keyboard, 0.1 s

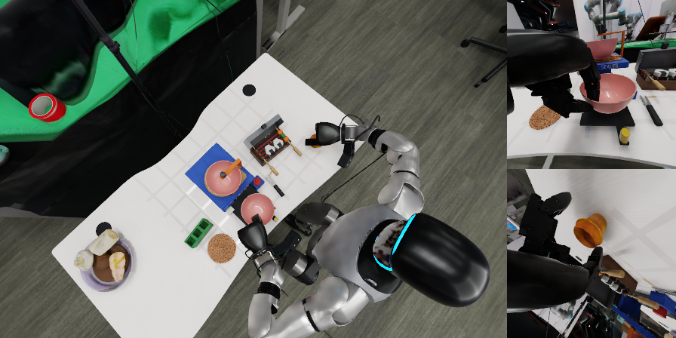R 260 915 342, -3 97 25, -98 2 -21, 87, tips -11 34 128, -7 135 126, -44 51 62. L 22 863 8, 12 96 24, 25 20 -95, 2, tips -13 -84 122, -10 -94 121, -52 -48 59. Camera 950, 0 97 24, 100 0 0

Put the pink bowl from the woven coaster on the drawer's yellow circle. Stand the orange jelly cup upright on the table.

R> w1 z7 L> x2
